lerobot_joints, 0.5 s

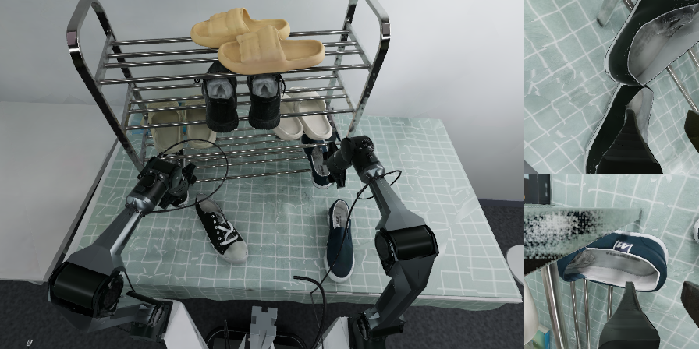R joints 14 103 -94 1 64 90, 426 -199 175, 32 8 -94, -92 -22 -33, 48. L joints -12 77 -67 8 61 -81, 314 246 190, 36 6 -93, 82 -50 28, 50. Camera -113 10 907, 57 1 -82, 5 -100 3
{"right_j1.pos": 14.0, "right_j2.pos": 103.0, "right_j3.pos": -93.7, "right_j4.pos": 0.9, "right_j5.pos": 63.7, "right_j6.pos": 89.9, "right_grip.pos": 50, "left_j1.pos": -11.5, "left_j2.pos": 76.6, "left_j3.pos": -66.5, "left_j4.pos": 8.2, "left_j5.pos": 60.7, "left_j6.pos": -81.2, "left_grip.pos": 53}

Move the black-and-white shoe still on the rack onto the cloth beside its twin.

{"right_j1.pos": 14.0, "right_j2.pos": 103.0, "right_j3.pos": -93.7, "right_j4.pos": 0.9, "right_j5.pos": 63.7, "right_j6.pos": 89.9, "right_grip.pos": 50, "left_j1.pos": -7.3, "left_j2.pos": 78.8, "left_j3.pos": -67.3, "left_j4.pos": 7.5, "left_j5.pos": 62.6, "left_j6.pos": -102.1, "left_grip.pos": 52}
